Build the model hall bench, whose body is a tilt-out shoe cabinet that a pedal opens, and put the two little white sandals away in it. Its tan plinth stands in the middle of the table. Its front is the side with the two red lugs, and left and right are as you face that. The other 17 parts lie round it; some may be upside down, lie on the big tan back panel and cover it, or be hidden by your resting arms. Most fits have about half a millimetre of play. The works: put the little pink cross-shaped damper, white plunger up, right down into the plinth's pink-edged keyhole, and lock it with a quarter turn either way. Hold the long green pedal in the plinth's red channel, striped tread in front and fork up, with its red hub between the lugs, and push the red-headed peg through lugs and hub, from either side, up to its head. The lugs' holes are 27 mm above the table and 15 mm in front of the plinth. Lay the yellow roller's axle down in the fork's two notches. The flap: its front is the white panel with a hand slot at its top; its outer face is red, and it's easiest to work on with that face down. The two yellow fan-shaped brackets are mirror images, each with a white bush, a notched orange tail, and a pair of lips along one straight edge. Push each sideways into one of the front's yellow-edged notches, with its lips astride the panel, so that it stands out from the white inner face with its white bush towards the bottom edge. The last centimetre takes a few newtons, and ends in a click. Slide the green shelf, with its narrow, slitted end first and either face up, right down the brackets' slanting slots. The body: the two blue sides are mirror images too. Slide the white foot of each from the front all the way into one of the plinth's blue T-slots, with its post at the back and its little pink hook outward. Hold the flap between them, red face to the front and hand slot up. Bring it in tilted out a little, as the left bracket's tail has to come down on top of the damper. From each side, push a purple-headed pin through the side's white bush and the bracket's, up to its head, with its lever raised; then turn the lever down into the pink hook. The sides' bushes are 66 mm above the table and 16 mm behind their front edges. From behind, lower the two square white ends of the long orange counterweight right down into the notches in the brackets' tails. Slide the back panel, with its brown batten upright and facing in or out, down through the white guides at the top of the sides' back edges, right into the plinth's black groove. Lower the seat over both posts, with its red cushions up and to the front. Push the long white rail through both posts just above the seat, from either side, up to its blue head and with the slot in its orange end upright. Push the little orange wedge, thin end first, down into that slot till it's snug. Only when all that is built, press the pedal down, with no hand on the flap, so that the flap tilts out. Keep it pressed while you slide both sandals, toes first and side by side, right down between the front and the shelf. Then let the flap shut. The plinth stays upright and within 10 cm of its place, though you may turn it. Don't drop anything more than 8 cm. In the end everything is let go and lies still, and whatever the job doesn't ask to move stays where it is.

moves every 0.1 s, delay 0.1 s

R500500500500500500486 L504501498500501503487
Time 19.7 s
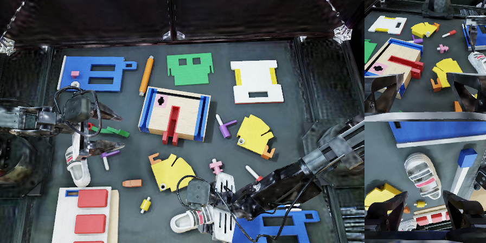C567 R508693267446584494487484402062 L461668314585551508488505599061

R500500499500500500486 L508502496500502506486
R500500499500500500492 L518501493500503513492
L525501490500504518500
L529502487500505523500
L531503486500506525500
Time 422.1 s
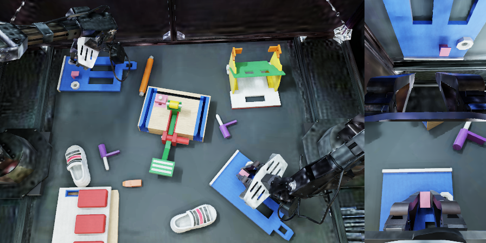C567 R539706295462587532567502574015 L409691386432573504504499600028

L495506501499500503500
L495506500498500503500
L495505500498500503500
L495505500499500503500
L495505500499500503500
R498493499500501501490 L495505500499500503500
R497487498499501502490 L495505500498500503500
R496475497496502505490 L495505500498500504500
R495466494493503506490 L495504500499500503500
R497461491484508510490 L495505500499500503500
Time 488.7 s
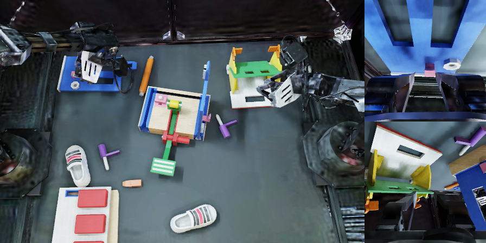C567 R556680355446568550421481441029 L411700380434575506503495600028

R540499540488535486500 L494504500499500503500
R532505535488531485500 L495504500
R526509532488527484500 L495505499
R517509523491518487500 L495504500
R510507516494511490500 L495504500499500503500
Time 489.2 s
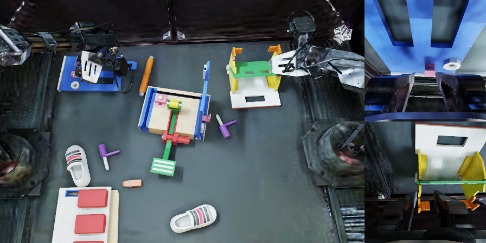C567 R571682370489585552401493489029 L411700380434575506503495600028

R503502508497505494500 L495504500
R499499503499500497500 L495504500
R498498502 L495504499
R498498501 L495504500
R499498501 L495504499
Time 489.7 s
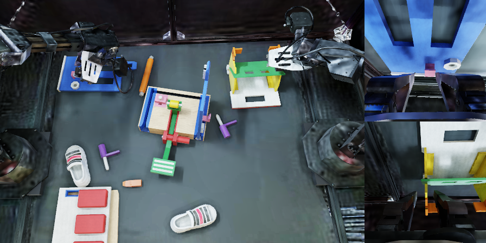C567 R573683373497588548400499497029 L411700380434575506504495600028

L496504499
R499499501 L497504499
R499499501 L496504499
L497503499
R499499501 L498503499
L498504499
L497504499
L497503499
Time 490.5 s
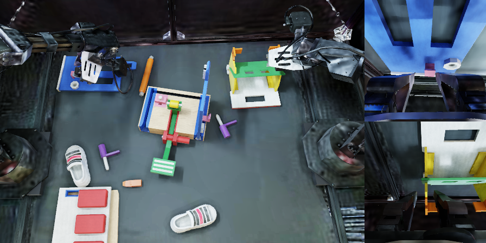C567 R573683373497587548400499496029 L410700380433574507504495600028

L497503499
L497504499
L497504499
L497504499
L497503499
L498503499
L497504498
L497503499
L497503499
L497504499
L497504499
L497504499
L497504499
L497504499
L494509497498499502500
L492512497497499503500
L491515495496499504500
L491516495496499503500
L492511496497499502500
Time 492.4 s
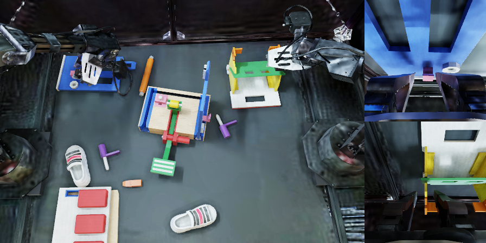C567 R572683373497587549400500495029 L409703380431573505504497600029

L494505498
L495503498
L499500500500500501500
L504497501501500499500
L503497501
L504497502
L503498501
L503498501
L503497501
L503498501
L502499501
L503497501
L503498501
L503498501
L503498501
L503497501
L503498501
L503497501
L503497501
L503498501
L503498501
L503497501
L503498501
L503497501
L503497501
L503498501
L504498501
L503498501
L503497501
L503497501501501500471
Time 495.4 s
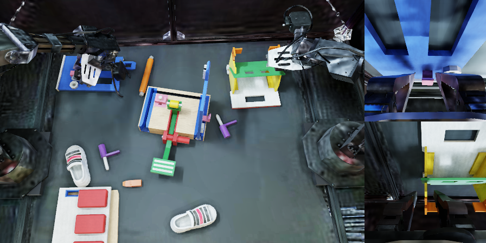C567 R572683373497587549400500495029 L408705380431572504504498600029

L503498501501500500471
L503498501501500500485
L503498501501501499489
L502498501500501500489
L503498501501501500489
L503498501
L503498500
L502498500
L502498501
L503498501
L502498501
L503498500
L502498500
L502498501
L502498500
L503498500
L502498500
L503498500
L502498500
L502498500
L502498500
L503498500
L503498500
L502498500
L502498500
L502498500
L502498500
L503498501
L502498500
L503499500
L502496499499501500490
L503493498498501501490
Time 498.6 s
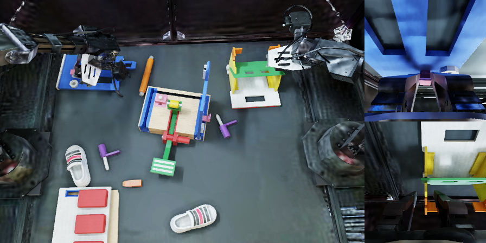C567 R572683373498587549400500495029 L408704380431572504504497600012

L502482497501502499490
L501472496505502497490
L502463495512504490490
L503461493517506485490
L506461489521508480490
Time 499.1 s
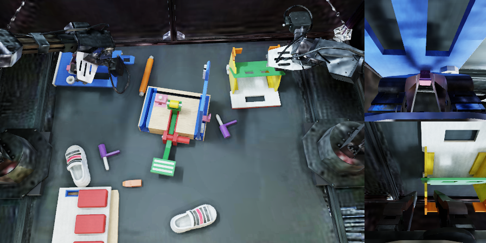C567 R572683373498587549400500495029 L409695379435575512506489599012

L509464486522509477490
L512468481521511475490
L514472477520513474490
L517476473518515472490
L520480469515516471490
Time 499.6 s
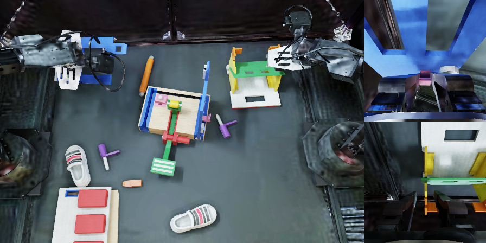C567 R572683373498587549400500495029 L414679372470583547508453588012

L523484466513518469490
L525487462511520468490
L528492458507522468490
L530496454504523468490
L535500448499524469490
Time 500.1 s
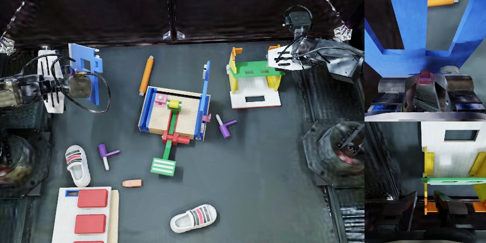C567 R572683373498587549400500495029 L425670356526573563501434575012

L537502444495525470490
L540510438489526476490
L541516435485527481490
L542520434480524488490
L542524434478523493490
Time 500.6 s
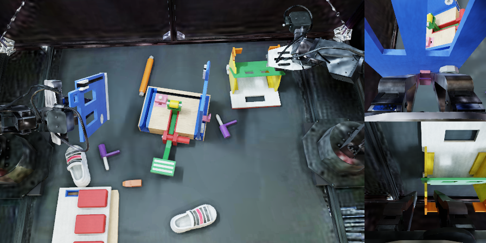C567 R572683373498587549400500495029 L443671331574556537501444583012

L537531444477518501490
L532537452476514506490
L527537466477508508490
L524536477478504509490
L518534490481499509490
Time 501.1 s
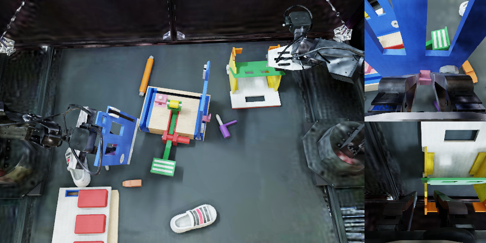C567 R572683373498587549400500495029 L457685310577564499520476595012

L513533497483497509490
L509524500487497507490
L507518502490497505490
L506507500494499501490
L505500499
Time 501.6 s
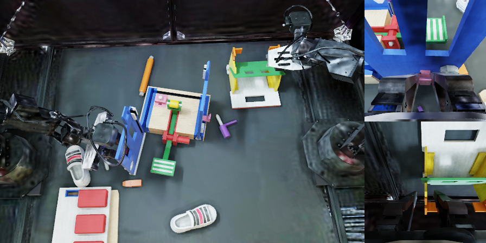C567 R572683373497587549400500495029 L461696309570570488518499598012

L503500499
L503500500
L503500500
L504499500
L504499501
